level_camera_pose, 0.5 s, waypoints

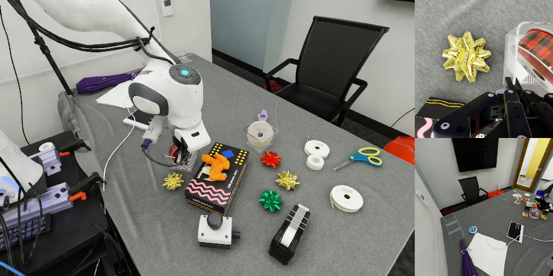R -108 544 480, -15 98 12, 26 -8 96, 4. Camera 614, -4 68 74, 100 5 0
R473636370485598512526492596004

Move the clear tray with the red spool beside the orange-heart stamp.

R474638371487598513525490596000
